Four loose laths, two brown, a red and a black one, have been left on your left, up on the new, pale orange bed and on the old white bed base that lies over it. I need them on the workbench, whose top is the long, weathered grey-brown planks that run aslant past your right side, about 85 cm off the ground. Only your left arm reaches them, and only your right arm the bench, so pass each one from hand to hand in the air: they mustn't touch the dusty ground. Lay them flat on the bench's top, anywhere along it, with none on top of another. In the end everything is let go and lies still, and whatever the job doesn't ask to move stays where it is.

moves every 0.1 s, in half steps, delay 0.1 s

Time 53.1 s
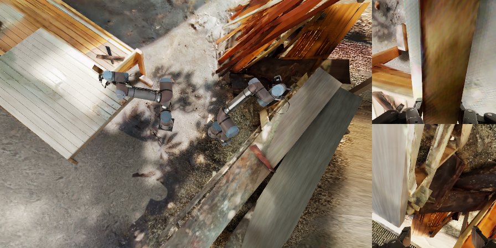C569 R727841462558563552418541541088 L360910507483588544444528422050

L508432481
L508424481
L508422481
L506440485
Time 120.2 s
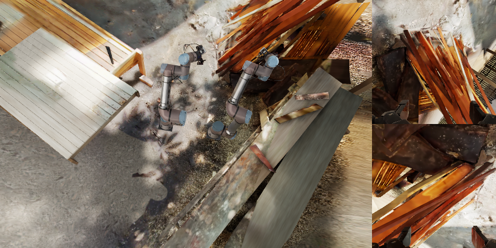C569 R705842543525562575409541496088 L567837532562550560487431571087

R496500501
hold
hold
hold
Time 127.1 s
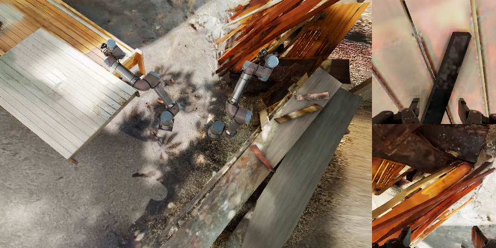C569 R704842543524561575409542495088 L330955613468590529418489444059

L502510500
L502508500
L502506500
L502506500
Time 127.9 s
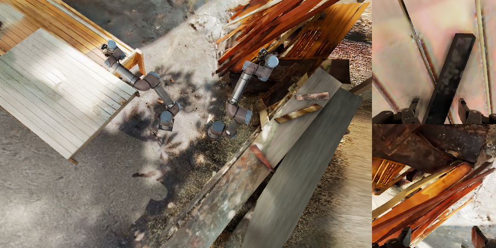C569 R704842543524561575409542495088 L330957613468590529418489444059

L502508500
L502510500
L502510500
L500500500
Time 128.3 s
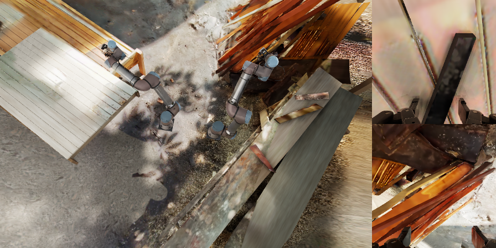C569 R704842543524561575409542495088 L330957613467590529418488444059

hold
hold
hold
hold
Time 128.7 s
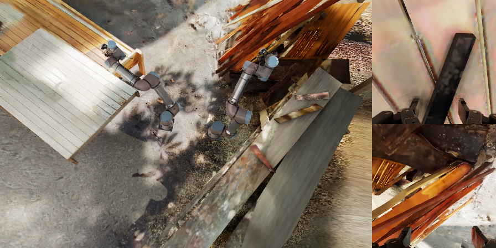C569 R704842543524561575409542495088 L330957613468590529418489444059

hold
hold
L500498500
L502494500
L502494500500500502460
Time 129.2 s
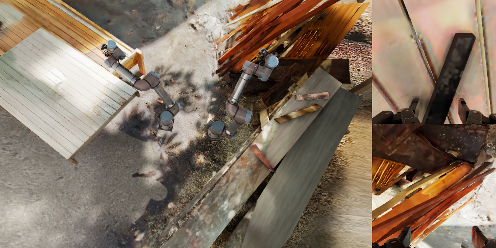C569 R704842543524561575409542495088 L330957613468590529418489444059

L502496500500500502460
L502496500500500502460
hold
L502498500500500500460
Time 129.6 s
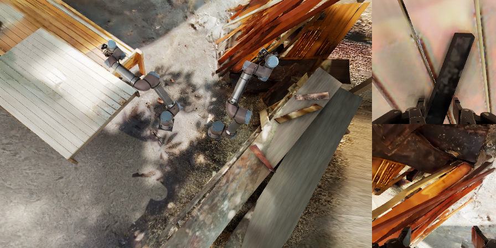C569 R704842543524561575409542495088 L330957613467590529418488444037

L502500500500500500469
L502500500500500500470
L502500500500500500470
hold
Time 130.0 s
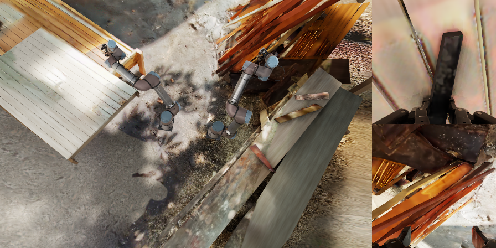C569 R704842543524561575409542495088 L330957613467590529418488444030

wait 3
L500494502
L500488502
L504476503502500502490
L509464505506502503490
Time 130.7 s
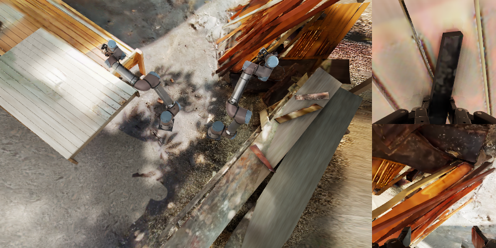C569 R704842543524561575409542495088 L330956613467590529418488444030

L511462505507502505490
L515454506509502505490
L519440508513502508490
L523430509515502510490
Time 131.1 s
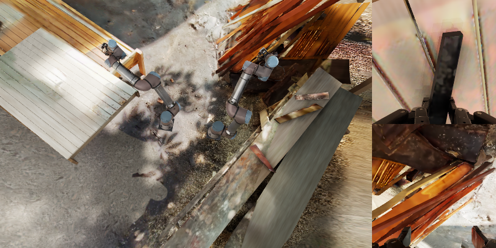C569 R704842543524561575409542495088 L331952613466589531418488444030

L519440508513502508490
L515454506511502507490
L508472503506500503490
L504484501
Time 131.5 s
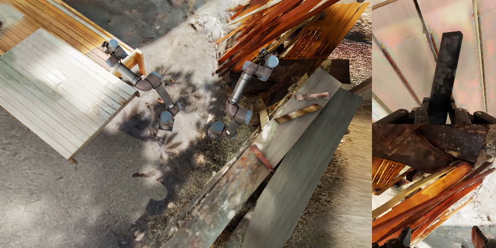C569 R704842543524561575409542495088 L334946614464586536418488444030

L502492502
L502494502
L500496502
hold
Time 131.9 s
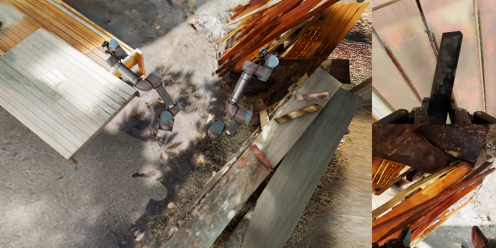C569 R704842543524561575409542495088 L334944614463585537418489444030

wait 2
L515490510500504502490
L566468538501516506490
L643432576501532510490
L741386615504552518490
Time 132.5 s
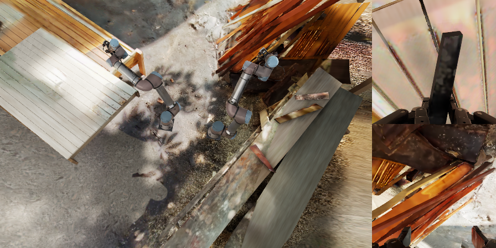C569 R704842543524561575409542495088 L337942616463585538417488446030

L717400602504546514490
L800368617507562519490
L735400584506548515490
L829364591509566521490
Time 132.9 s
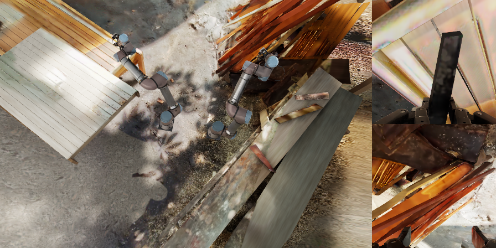C569 R704842543524561575409542495088 L364929629466582547408483463030

L759394564506552517490
L698422544506540511490
L788388538508558517490
L729414526506546513490
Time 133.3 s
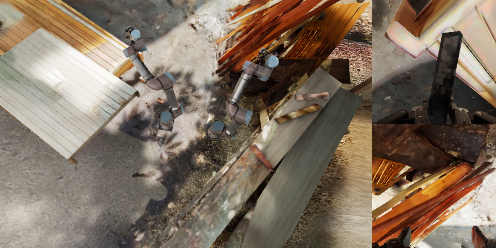C569 R704842543524561575409542495088 L396916638472578556404478484030

L863366512513572522490
L793392503511558519490
L725420496508544515490
L816388464513562520490
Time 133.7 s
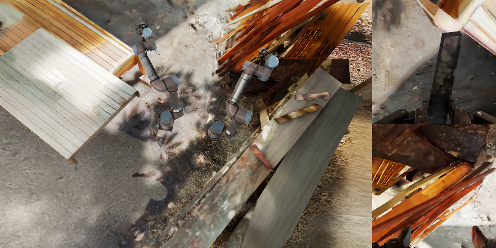C569 R704842543524561575409542495088 L431902641481574565405471506030

L748414465510550517490
L700432469508540513490
L795400424515560520490
L733422435512548517490
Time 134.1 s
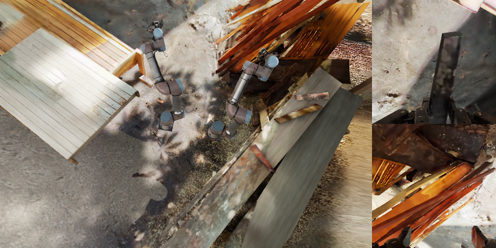C569 R704842543524561575409542495088 L461891638490570571410464524030

L690438444510540513490
L776408389517560518490
L718428406514548514490
L815394333523572521490
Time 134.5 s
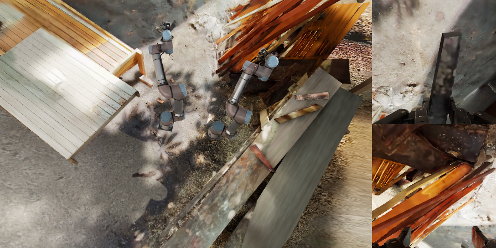C569 R704842543524561575409542495088 L489882629501565576419456539030

L748418360518558518490
L685440389514544514490
L728424332520558517490
L672444366516544512490
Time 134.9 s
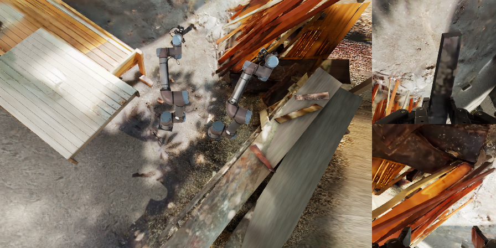C569 R704842543524561575409542495088 L520871613515560579434447553030

L729422292524562517490
L675440331520550513490
L700430278524562517490
L646448327520546512490
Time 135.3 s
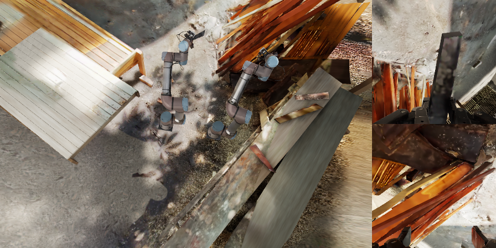C569 R704842543524561575409542495088 L544862593529554579450439561030

L656444290524554513490
L646446277526556513490
L611460320519544510490
L594464328519540510490
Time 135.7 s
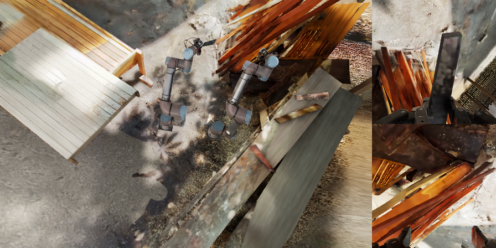C569 R704842543524561575409542495088 L563855569544549575468430564030

L567476368515530506490
L544484409511522505490
L527492444506514503490
L514498472502508502490
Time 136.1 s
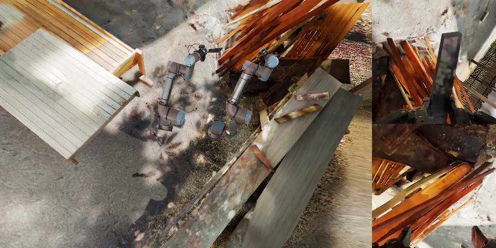C569 R704842543524561575409542495088 L573851551553545572478425563030

L506502487
L503504496
L502504498
L500504500
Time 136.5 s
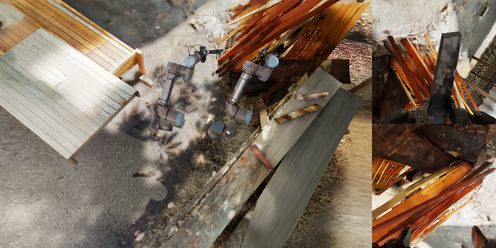C569 R704842543524561575409542495088 L574850549554545571480424562030

hold
hold
R485500508498494498500
R443502524497478494500
R379502546494454489500
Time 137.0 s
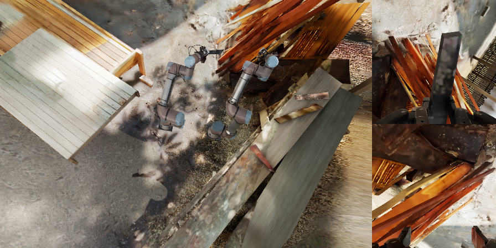C569 R704842543524561575409542494088 L574851548555545571481425563030

R303504567494424483500
R227504573495396474500
R268504557497412478500
R224504545501396474500
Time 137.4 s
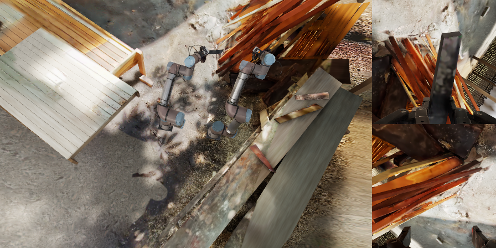C569 R684842550507562578417547470088 L574851549554545571481425563030

R294502525502422482500
R245502512505404477500
R206498489509388475500
R256498484507406479500
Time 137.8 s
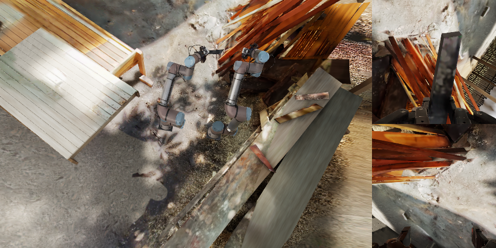C569 R655842555483562576439554442088 L574851549554545571481425563030

R231496461513394478500
R230494439517392480500
R289496445514414486500
R293494433516414486500
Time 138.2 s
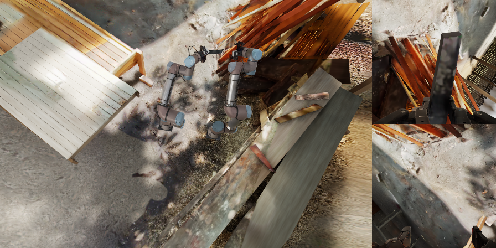C569 R622842551457562566474562426088 L574851549554545571481425563030

R321494429515424490500
R354494437513436492500
R399496453509456495500
R437498470506472497500
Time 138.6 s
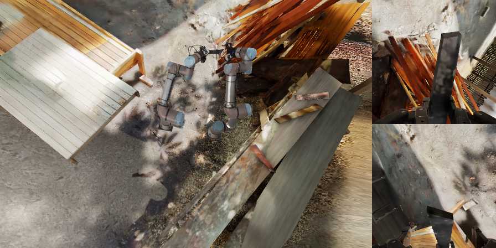C569 R600841544441560554501567426088 L574851549554545571481425563030

R468500484504486497500
R485500492502492500500
R491502495
R496502499
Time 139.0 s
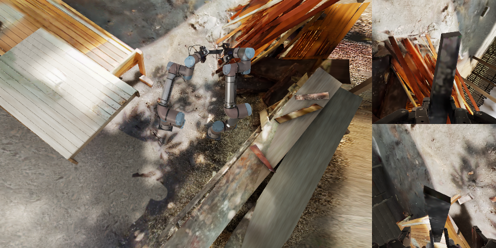C569 R595841541437560550508569428088 L574851549554545571481425563030

hold
hold
hold
hold
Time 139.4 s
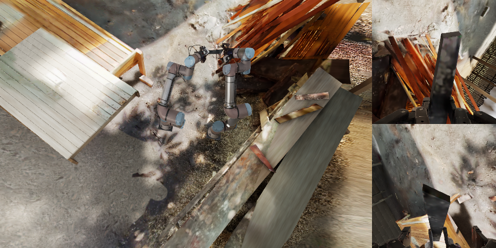C569 R594841541436560549509569428088 L574851549554545571481425563030

hold
L498490486
L496478472
L493470461500498502490
L492464453
L492464453
L492466457
